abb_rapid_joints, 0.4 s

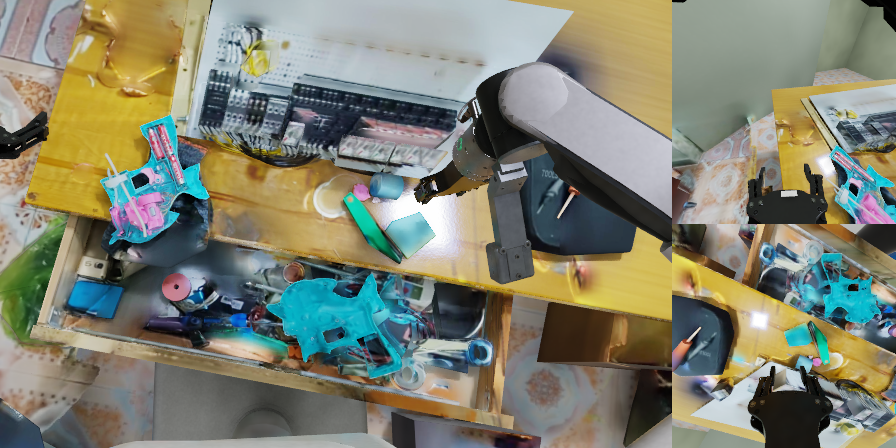R joints 99 59 -110 -107 -17 -53 70, 371 -243 227, 3 -2 -100, -20 98 -3, 43. L joints 8 20 -20 -117 1 53 -42, 469 317 239, 79 -24 -57, -30 -95 -1, 70. Camera 153 0 966, 23 -12 -97, -3 -99 12
T_ROB_R: MoveAbsJ [99.4,59.3,-110.3,-106.8,-16.7,-53.2,69.8], vmax, fine, tool0;
T_ROB_R: g_MoveTo 42.6;
T_ROB_L: MoveAbsJ [7.6,20.2,-19.8,-116.8,0.9,52.8,-42.2], vmax, fine, tool0;
T_ROB_L: g_MoveTo 70.4;

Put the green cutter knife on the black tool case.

T_ROB_R: MoveAbsJ [94.2,50.8,-102.5,-116.6,-14.5,-58.6,74.1], vmax, fine, tool0;
T_ROB_R: g_MoveTo 43.5;
